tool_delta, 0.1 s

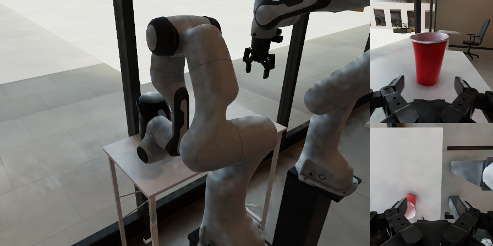R 300 426 1175, -2 100 -2, 61 0 -79, 85. L 68 684 1116, 70 15 70, 71 -2 -70, 85. Camera 739, 0 49 87, 100 0 0

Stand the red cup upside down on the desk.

L490495507502500502501
